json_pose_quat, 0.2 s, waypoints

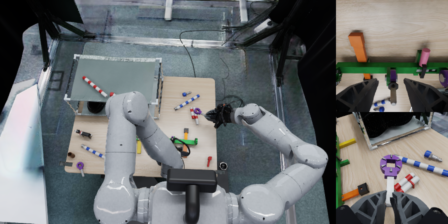R 460 -125 114, 25 73 -64, 89 -43 -15, 10. L 286 48 104, 48 -1 -88, 3 100 0, 35. Camera -23 53 1304, 38 2 -92, 5 -100 0
{"right": {"position": [0.460, -0.125, 0.114], "rotation": [0.280, -0.782, -0.456, -0.320], "gripper": 0.010}, "left": {"position": [0.286, 0.048, 0.104], "rotation": [0.249, 0.015, 0.968, -0.002], "gripper": 0.035}}

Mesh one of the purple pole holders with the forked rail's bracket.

{"right": {"position": [0.405, -0.124, 0.111], "rotation": [0.335, -0.734, -0.512, -0.294], "gripper": 0.000}, "left": {"rotation": [0.248, 0.015, 0.969, -0.002]}}
